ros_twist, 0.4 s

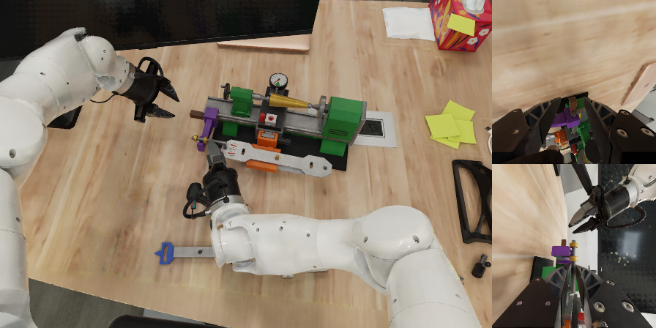R 493 117 101, 92 39 -5, 5 1 100, 8. L 594 239 100, 25 -48 -84, 94 -8 33, 39. Camera 81 -15 802, 47 6 -88, 13 -99 0

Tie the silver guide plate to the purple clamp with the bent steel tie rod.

right_twist: {linear: {x: -0.002, y: -0.002, z: -0.015}, angular: {x: 0.00, y: 0.04, z: 0.01}}
right_gripper: {position: 0.000}
left_twist: {linear: {x: 0.000, y: 0.000, z: 0.000}, angular: {x: 0.00, y: 0.00, z: 0.00}}
left_gripper: {position: 0.040}
